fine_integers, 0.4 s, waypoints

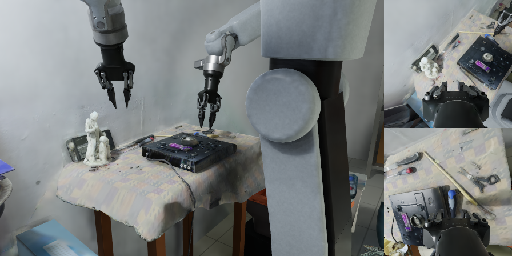R 390 -176 59, -7 31 -95, -20 -94 -29, 43. L 399 182 190, 27 -32 -91, -76 -65 0, 28. Camera -238 682 352, 60 -75 -27, -78 -63 0
38971,-17631,5904,-28148,2612,1477,4295,39899,18235,18978,26355,-12182,5805,2756

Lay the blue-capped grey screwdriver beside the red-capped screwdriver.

39088,-18082,5415,-28065,2748,1540,4300,39893,18233,18973,26347,-12201,5815,2822
